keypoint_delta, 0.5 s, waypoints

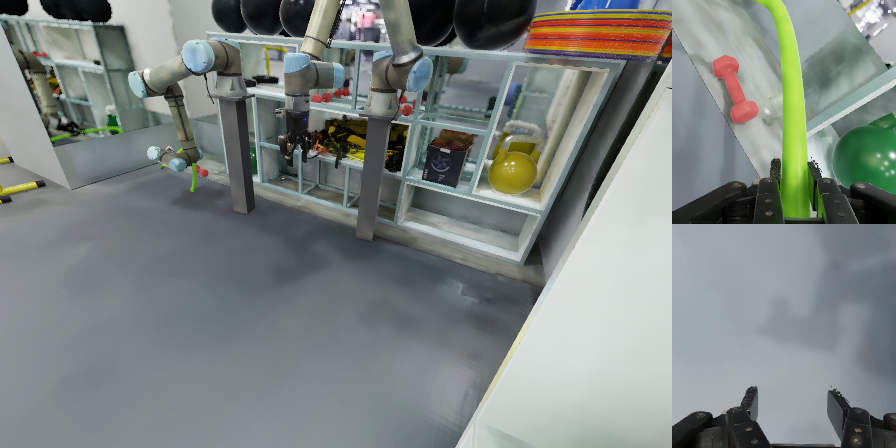R -111 361 999, 0 100 0, 67 0 74, 59. L -876 724 1867, 26 46 85, 70 -69 17, 23. Camera 890, 3 52 86, 100 -6 0

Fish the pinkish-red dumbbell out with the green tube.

R500500500497500497503500504 L477552511402594453429546449
